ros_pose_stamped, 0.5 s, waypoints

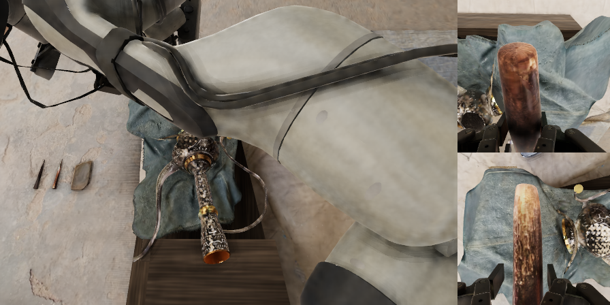R 543 -68 388, 0 -7 -100, -100 1 0, 56. L 541 4 382, -1 -51 -86, 100 0 -1, 41. Camera 165 -211 872, 39 4 -92, 1 -100 -4
right_pose: {position: {x: 0.5426, y: -0.0681, z: 0.3880}, orientation: {x: 0.703, y: -0.710, z: 0.027, w: 0.024}}
right_gripper: {position: 0.0560}
left_pose: {position: {x: 0.5410, y: 0.0037, z: 0.3821}, orientation: {x: 0.680, y: 0.684, z: -0.189, w: 0.184}}
left_gripper: {position: 0.0408}

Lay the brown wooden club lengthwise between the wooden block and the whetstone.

right_pose: {position: {x: 0.5426, y: -0.0665, z: 0.3847}, orientation: {x: 0.704, y: -0.710, z: 0.025, w: 0.026}}
right_gripper: {position: 0.0563}
left_pose: {position: {x: 0.5419, y: 0.0038, z: 0.3855}, orientation: {x: 0.680, y: 0.684, z: -0.188, w: 0.188}}
left_gripper: {position: 0.0003}
